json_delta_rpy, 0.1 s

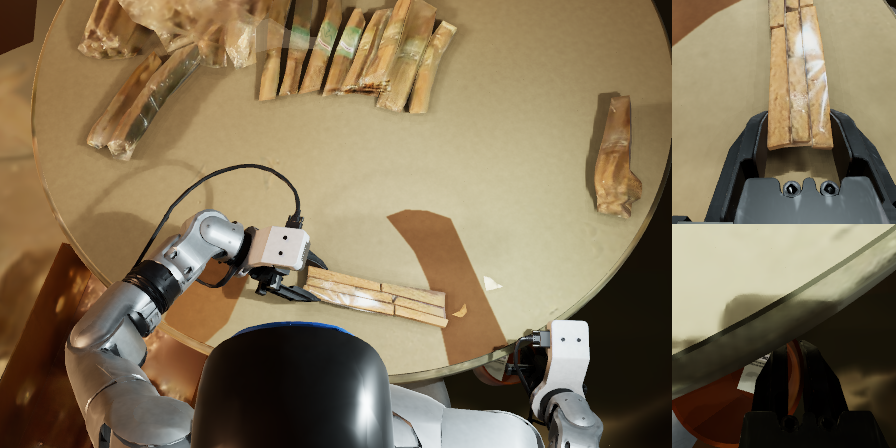R 151 -301 -57, 70 2 -71, -4 -100 -7, 9. L 232 9 22, -21 -80 -56, -97 23 3, 41. Camera 2 -9 850, 36 -1 -93, -1 -100 1

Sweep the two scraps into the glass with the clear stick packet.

{"right": {"grip": 0.00}, "left": {"position": {"x": 0.3, "y": -8.2, "z": -0.1}, "rotation": {"roll": 0.7, "pitch": 0.1, "yaw": -0.2}, "grip": 0.47}}
